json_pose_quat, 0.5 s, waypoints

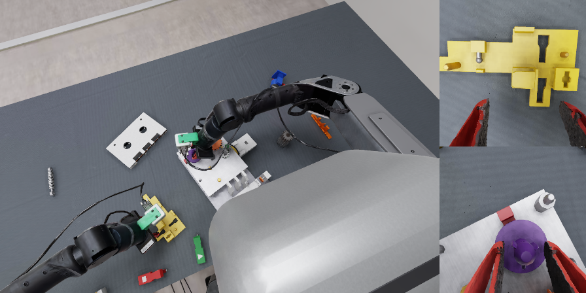R 439 54 91, 11 48 -87, 98 -22 0, 30. L 271 263 70, 9 -24 -97, -95 -32 -1, 53. Camera 169 76 773, 34 -15 -93, -40 -91 0
{"right": {"position": [0.439, 0.054, 0.091], "rotation": [0.157, -0.755, -0.605, -0.199], "gripper": 0.030}, "left": {"position": [0.271, 0.263, 0.070], "rotation": [0.073, 0.805, -0.578, 0.111], "gripper": 0.053}}

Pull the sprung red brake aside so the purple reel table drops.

{"right": {"position": [0.437, 0.049, 0.104], "rotation": [0.157, -0.754, -0.606, -0.199], "gripper": 0.032}, "left": {"position": [0.286, 0.247, 0.073], "rotation": [0.073, 0.802, -0.583, 0.111], "gripper": 0.052}}
